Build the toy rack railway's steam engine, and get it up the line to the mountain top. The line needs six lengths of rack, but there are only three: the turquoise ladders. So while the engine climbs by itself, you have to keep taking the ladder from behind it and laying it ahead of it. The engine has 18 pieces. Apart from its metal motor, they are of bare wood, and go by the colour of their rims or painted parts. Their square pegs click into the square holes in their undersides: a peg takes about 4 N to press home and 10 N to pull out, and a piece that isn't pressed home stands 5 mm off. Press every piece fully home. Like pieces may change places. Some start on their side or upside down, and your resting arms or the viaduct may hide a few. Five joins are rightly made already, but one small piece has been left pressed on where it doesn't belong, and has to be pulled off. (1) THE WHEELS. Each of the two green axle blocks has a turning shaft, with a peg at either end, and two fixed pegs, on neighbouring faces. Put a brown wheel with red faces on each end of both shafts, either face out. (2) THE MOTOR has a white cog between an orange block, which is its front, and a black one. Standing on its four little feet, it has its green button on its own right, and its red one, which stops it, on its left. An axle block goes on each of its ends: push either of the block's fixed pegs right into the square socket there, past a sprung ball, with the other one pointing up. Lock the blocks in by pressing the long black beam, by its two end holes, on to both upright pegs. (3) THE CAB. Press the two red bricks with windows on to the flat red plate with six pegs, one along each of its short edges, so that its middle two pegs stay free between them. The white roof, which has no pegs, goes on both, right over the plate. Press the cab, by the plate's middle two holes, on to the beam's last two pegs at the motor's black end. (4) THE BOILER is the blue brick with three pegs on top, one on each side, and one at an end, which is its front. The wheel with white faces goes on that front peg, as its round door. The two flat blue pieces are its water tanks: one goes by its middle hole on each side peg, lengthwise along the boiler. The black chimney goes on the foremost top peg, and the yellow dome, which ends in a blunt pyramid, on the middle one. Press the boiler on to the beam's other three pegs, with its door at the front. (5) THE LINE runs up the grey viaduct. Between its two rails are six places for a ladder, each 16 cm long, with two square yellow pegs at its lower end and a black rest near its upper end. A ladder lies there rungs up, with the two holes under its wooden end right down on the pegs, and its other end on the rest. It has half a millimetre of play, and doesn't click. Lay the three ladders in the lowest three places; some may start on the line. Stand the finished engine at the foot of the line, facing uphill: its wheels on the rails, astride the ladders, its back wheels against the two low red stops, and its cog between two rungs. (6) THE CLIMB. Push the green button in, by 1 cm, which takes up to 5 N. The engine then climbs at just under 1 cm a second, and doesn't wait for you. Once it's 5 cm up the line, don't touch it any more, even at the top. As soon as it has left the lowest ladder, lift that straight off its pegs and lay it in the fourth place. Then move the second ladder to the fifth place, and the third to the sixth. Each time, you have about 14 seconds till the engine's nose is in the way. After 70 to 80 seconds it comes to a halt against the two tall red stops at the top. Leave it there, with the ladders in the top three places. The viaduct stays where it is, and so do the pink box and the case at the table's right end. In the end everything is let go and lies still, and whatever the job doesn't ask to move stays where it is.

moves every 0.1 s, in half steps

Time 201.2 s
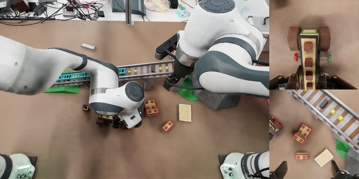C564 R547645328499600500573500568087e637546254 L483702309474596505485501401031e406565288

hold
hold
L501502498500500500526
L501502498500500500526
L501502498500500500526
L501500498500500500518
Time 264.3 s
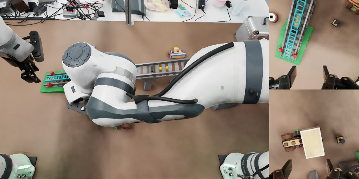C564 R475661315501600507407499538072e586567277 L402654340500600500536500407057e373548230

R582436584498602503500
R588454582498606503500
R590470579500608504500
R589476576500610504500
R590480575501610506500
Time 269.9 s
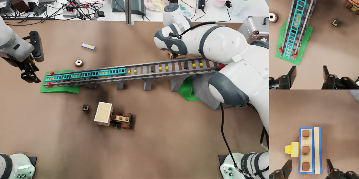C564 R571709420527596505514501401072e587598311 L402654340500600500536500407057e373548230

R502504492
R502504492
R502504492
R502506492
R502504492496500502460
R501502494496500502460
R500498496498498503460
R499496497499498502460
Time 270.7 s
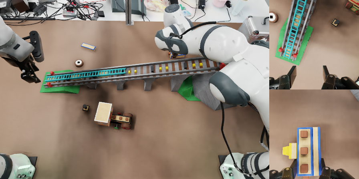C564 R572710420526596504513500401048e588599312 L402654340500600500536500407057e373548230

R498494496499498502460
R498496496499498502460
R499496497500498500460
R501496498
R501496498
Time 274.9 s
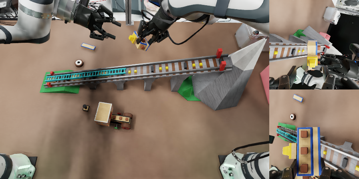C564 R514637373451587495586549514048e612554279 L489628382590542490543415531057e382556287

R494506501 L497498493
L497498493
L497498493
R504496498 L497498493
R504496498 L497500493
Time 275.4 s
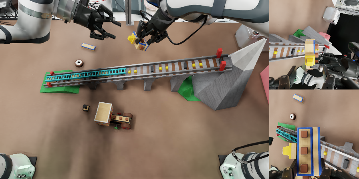C564 R513638373451587494586549514048e611555280 L489627382590542490543415531057e382556287

R504496498 L497502493
R504496498 L497504493
R504496498 L496504495
R504496498 L497502498
R504498498
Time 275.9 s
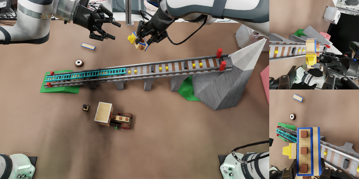C564 R513637373451587494586549514048e611555280 L489628381590542490543415531057e382555287

R504498498
R504498498
R504500498
R504502498
R504502498
R504504498
R504504498 L513504498
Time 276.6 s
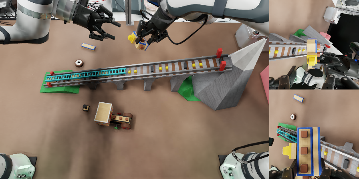C564 R513637373451587494586550514048e612555280 L489628381590542490543415531057e382555286

R504502498 L525510497501500503500
L546516493
L566524492500498504500
L578532492
L580536495
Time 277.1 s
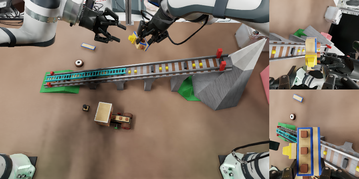C564 R514637373451587494586549514048e612554280 L496630378589545491545416530057e384556286

L569534503
L558528512
L545518518
L537512520
L531508519
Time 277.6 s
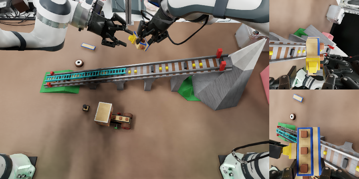C564 R514637373451587494586549514048e612554280 L502634377589545490546417531057e386557289

L527506517
L526504516
L526504516
L524504515
L517504510
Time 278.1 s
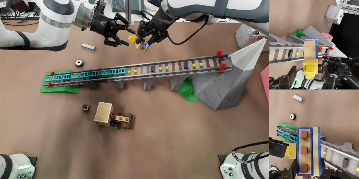C564 R514637373451587494586549514048e612554280 L504634378589545491545416531057e387559291

L509502508500498500460
L502500504500498500460
L498498499502498501460
L496496495502500501461
L496498495502500501469
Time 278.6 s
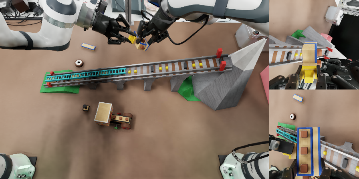C564 R514637373451587494586549514048e612554280 L506635380589544491545416532031e388560292

L496498495500500500469
L496498495500500500469
L496498495
L496498495
L496498495
L496498495
L496498495
L496498495
L496498495
L496498495
L498498496
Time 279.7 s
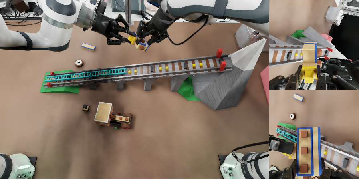C564 R513637373451587494586549515048e612554280 L505635379589544492545416532031e388559291

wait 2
R517510506499502497490 L492492502
R532518508499502494490 L485488505500498500490
R548528511498502492490 L477482507
R563540516498504487490 L470476510
R576550518498504485490 L465472511503498499490
R588560521496504483490 L458468511
R578556515496504483490 L461470509
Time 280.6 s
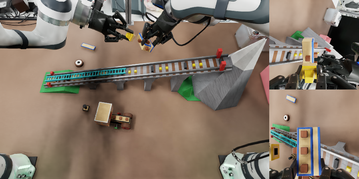C564 R521642375454589495588546511048e613554280 L502631381590544494544416531031e387558290

R554538508497500486490 L470484503
R529520502499498490490 L481500500
R516510501500496493490 L488508500
R513506501500496493490 L493510500
R512506500500496493490 L492510502
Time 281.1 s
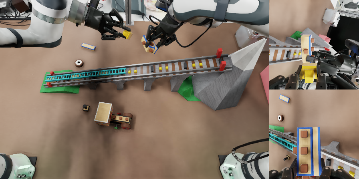C564 R525645376456590494589544510048e613554280 L500629381590544494544415531031e385557288

R512506500500496493490 L493508503
R512506500499496494490 L495506504
R509504501 L501504503
R506502501 L503504502
L503504502
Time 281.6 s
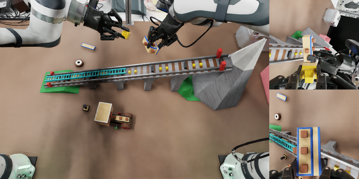C564 R527646376459591493590542511048e613554281 L498629381590544493544416532031e385557288

R496498502 L503504502
R493498503 L503504502
R493498503 L503504502
R496500502 L503504502
L503504502
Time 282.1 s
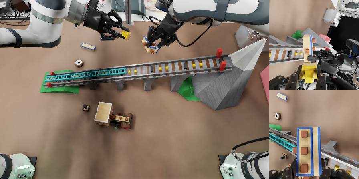C564 R526646376459591493590542512048e613555281 L499630381590544493544416532031e385557288

L503502502
hold
L503498502
L503498502
L502498504
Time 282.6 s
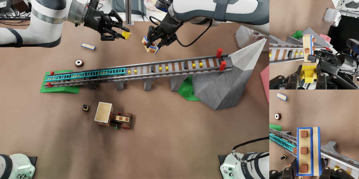C564 R526646376459591493590542512048e613555281 L499630381589544493544416532031e385557288

hold
hold
hold
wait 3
R507484500
R513470501
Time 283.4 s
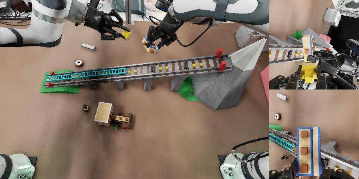C564 R526645376459591493590542511048e613554281 L499630381589544493544416531031e385557289

R529432495501504498490
R547398489502506497490
R554374454505518489490
R557364420508528484490
R536408377509542477490
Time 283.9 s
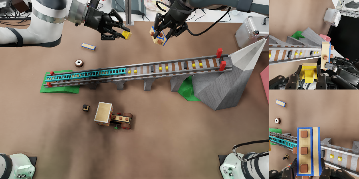C564 R533627373465594499594535502048e619551273 L499630381589544493544416531031e385557289

R514460340510548473490
R493528322511552471490
R480574323513552471490
R474610341514550473490
R476630356513546475490
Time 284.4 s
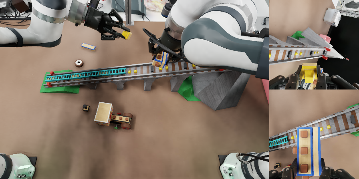C564 R530632343489599512594514470048e626547257 L499630381589544493544416531031e385557289

R478642376511542479490
R478648390510540480490
R478658406509536482490
R475668419508532484490
R477680434506526487490
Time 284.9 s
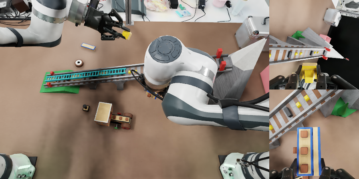C564 R527659323509598520584503446048e618548259 L499630381589544493544416531031e385557289

R480688445505524489490
R488686462502518492490
R495682474500514493490
R501656487499508497490
R506632499
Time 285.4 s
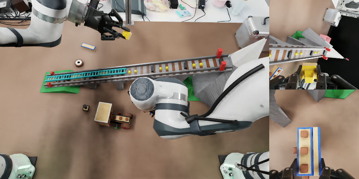C564 R526691318517597520577499436048e604554271 L499630381589544493544416531031e385557289

R505592503
R503560502
R500530500
R496512495
R494504494
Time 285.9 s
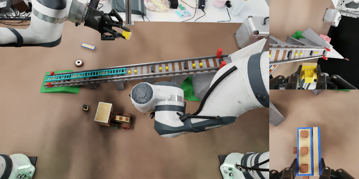C564 R527701319518597519577498436048e599558276 L499630381589544493544416531031e385557289

R494502494
R497504493
R499504494
R501504494
R503504495
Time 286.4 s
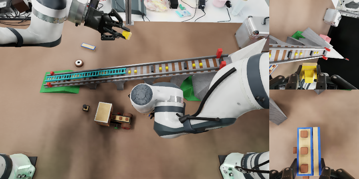C564 R526701319517597520577500437048e598558276 L499630381589544493544416531031e385557289

R506504494
R507502497
R506500499
hold
hold
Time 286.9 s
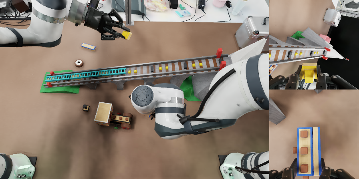C564 R526702318517597520578500437048e598558275 L499630381589544493544416531031e385557289

hold
hold
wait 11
R500514500
R500526500
R500536500
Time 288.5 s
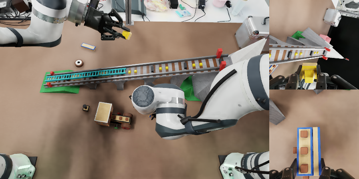C564 R527702318517596520578500437048e598558275 L499630381589544493544416531031e385557289

R494544501502500501490
R492546502
R490544501
R490538501
R488532500
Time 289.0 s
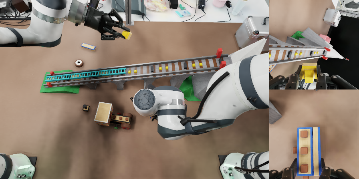C564 R528707318516596521578501437048e597560277 L499630381589544493544416531031e385557289

R487526502
R487520502
R487518502
R487516502
R487516502
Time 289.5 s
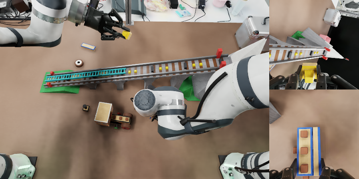C564 R528708318516596521578501437048e596560277 L499630381589544493544416531031e385557289

R487516502
R487512502
R491508504
R493502503
R498498503
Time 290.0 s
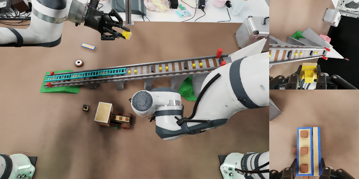C564 R526710318516596521578501437048e594562278 L499630381589544493544416531031e385557289

hold
R503496499
R503498499
R503498499
R503498499
R503498499
R503498499
R503498499
R503498499
R503498499500500500526
R503498499500500500526
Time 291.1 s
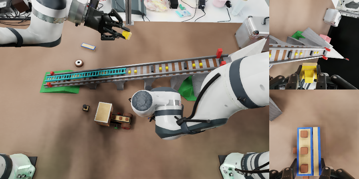C564 R526710318516596521578501437051e594562278 L499630381589544493544416531031e385557289

R503498499500500500526
R503498499500500500519
R503498499500500500507
R503498499
R503498499
R503498499
R503498499
R503498499
R503498499
R503498499
R502486497 L502488497503502502490
R500474496 L503478495508506502490
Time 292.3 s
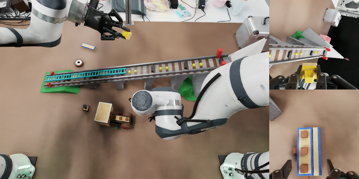C564 R526709319516596521577501437073e594561278 L499629381589545493544416531031e385557288

R497452489 L509476482526520511490
R493434481 L515478472541534518490
R501420475 L526492462557550521490
R514412473492500502500 L533504457568562523490
R551408478487500506500 L537520455572570521490
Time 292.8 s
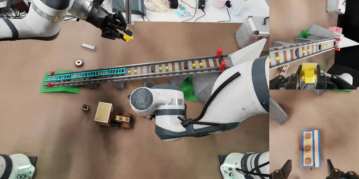C564 R526697318516596523577502437073e601556272 L501628373579560488560420493031e387555285

R585406484483500508500 L537530455572574521490
R624402494481500512500 L535538458571578518490
R646396496480500513500 L536544461569580517490
R657392496481500516500 L536548464566584515490
R659390497481498516500 L537552466564586514490
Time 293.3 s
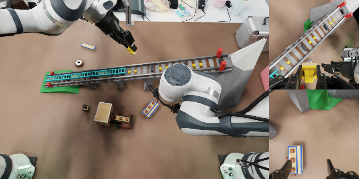C564 R548680319511599512577499436073e622548257 L506634362561578484551446433031e390555283

R651392495482498517500 L539556470561588512490
R641396493481498519500 L541560471558588512490
R613412492484498518500 L541562471556590511490
R590426492486498519500 L542564470555592510490
R555448491488498516500 L542564470552594511490
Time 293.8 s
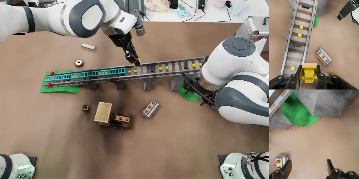C564 R572664320506600504577498436073e645547239 L510643354545588486513479403031e394557284

R530466490490498513500 L539566470550594510490
R505480491494498510500 L539568470548596511490
R493490493495498509500 L538570469546596509490
R486494496495498509500 L536574468545598511490
R486494496495498509500 L534576467544598513490
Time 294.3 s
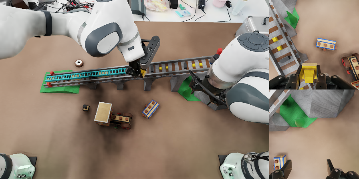C564 R578660319503600502577499436073e650549235 L516654345530595495450511414031e400559285

R485494498495498509500 L530578467541598514490
R488492500496500507500 L531578465539598512490
R492492505 L528580466538600514490
R494492506 L528584466537600516490
R495494504 L527586465535600515490
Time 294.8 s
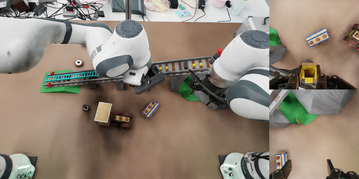C564 R576660319500600500577500436073e650549234 L521666336521598507409522465031e405562285

R496496502 L528588466534600517490
L525592466534600517490
L525596466533600518490
L525600466531598519490
L526602469529594518490
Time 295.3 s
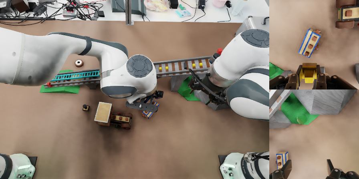C564 R576659319500600500577501436073e650549234 L526681328518597518405513530031e410567287

L523600479523580516490
L518600485519566514490
L512584500513546510490
L506568509509530508490
L503546514506516506490
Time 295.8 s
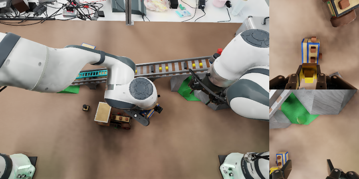C564 R576659319500600500577501436073e650549234 L528693323520596521420503559031e415572290

L503528518504510505490
L503518518502506504490
L503516518502506504490
L503516518502504504490
L503516518
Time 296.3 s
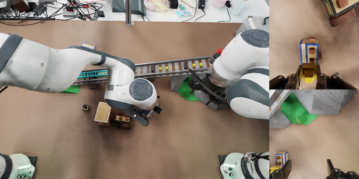C564 R576659319500600500577500436073e650549234 L528695323519596522421502562031e416573290

L504516517
L505514510
L507510504
L504506500
hold
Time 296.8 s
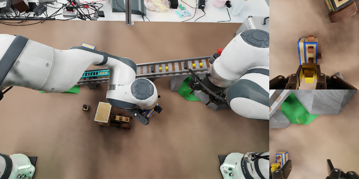C564 R576659319500600500577500437073e650549234 L529697325519596522422501563031e417575291

hold
L494496501
L494496501
L496496500
L496496500
L496496500
L496496500
L496496500
L497504498
L497510498498500503490
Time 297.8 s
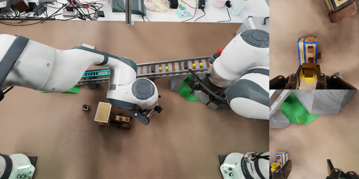C564 R576659319500600500577500437073e650549234 L529698325518596522422501562031e417575291

L497516498
L498522496498502503490
L502526497
L505528496
L507530497
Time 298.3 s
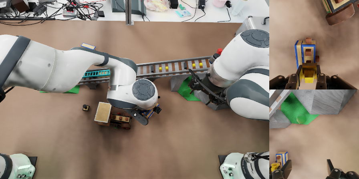C564 R576659319500600500577500436073e650549234 L527699325516596522422499563031e418575291

L508528498
L510524499
L512520500
L512516500
L513514501
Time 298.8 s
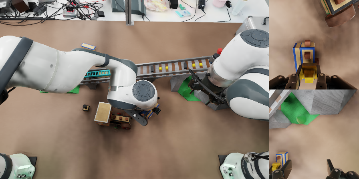C564 R576659319500600500577500436073e650549235 L527701325515596521422498563031e418576292

L512514500
L512514500
L512514500
L512514500
L508514498
L505514496
L500512496
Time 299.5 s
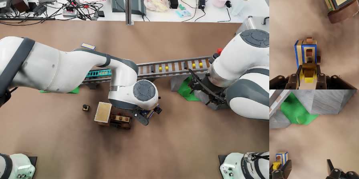C564 R576659319500600500577500436073e650549235 L529701325517596522423499563031e419577292

L498512496
L498512496
L498512496
L498512496
L496512495
L496512495
L496512495
L496512495
L494500494
L495486492
L495482492
L495478492
L495478492
L495478492
L495478492
L495478492
L494480494
L491484499
L490492501
